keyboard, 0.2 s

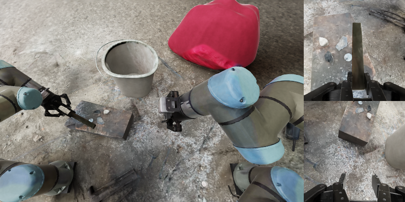R 48 486 171, -35 92 17, -4 -19 98, 50. L -426 628 228, 53 80 -30, -45 -4 -89, 24. Camera 765, -1 90 43, 100 1 0

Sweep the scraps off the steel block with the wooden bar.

R> a61 f18 s15 k4 e9 j5 L> d28 f10 s16 x24
